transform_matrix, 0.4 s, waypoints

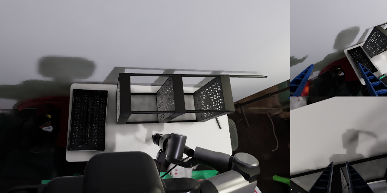R 230 -282 80, 25 0 -97, 21 98 5, 29. L 243 420 545, 77 -30 -56, -37 -93 -2, 101. Camera 147 1 1196, 26 -18 -95, -3 -98 18
right matrix: -0.946 0.211 0.246 0.230 0.218 0.976 -0.001 -0.282 -0.240 0.052 -0.969 0.080; gripper: 0.029
left matrix: 0.513 -0.373 0.773 0.243 -0.221 -0.928 -0.301 0.420 0.830 -0.017 -0.558 0.545; gripper: 0.101

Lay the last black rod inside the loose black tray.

right matrix: -0.940 0.237 0.246 0.227 0.198 0.965 -0.172 -0.452 -0.278 -0.113 -0.954 0.070
